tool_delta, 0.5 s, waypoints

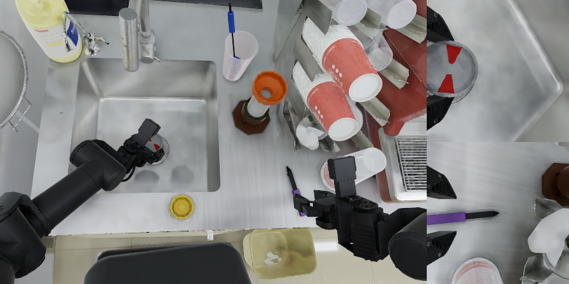R 340 800 108, -6 93 35, 98 -1 18, 46. L -79 1118 321, 27 85 45, 82 4 -57, 71. Camera 1165, 12 95 29, 99 -12 0

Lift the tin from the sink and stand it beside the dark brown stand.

R500500500500500500499 L508501488500500500458
